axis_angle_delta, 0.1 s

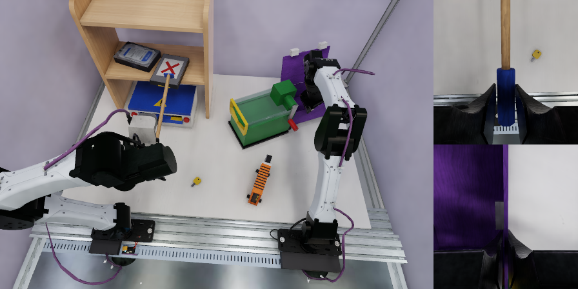R 485 -340 107, 18 -42 -89, -92 -40 0, 4. L 131 186 269, 74 -2 -68, -2 -100 1, 21. Camera -180 0 888, 52 2 -85, 6 -100 2

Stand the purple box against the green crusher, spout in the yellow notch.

right position: -1.1 0.9 0.2; rotation: 0.28 0.68 0.68 3.6; gripper: 0.0
left position: 0.0 0.0 0.0; gripper: 0.0
